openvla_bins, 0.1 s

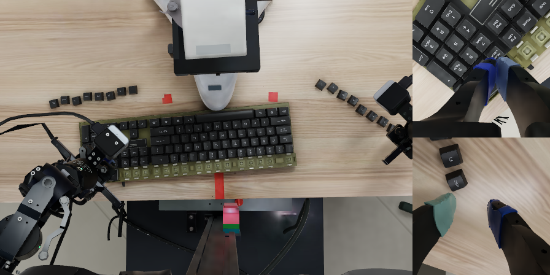R 379 -25 789, 15 -12 98, 69 -70 -19, 27. L -186 48 793, 22 -13 97, 71 70 -6, 0. Camera 853, -4 -7 -100

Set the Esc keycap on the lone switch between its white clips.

128 128 128 128 128 128 66 128 128 128 128 128 128 0
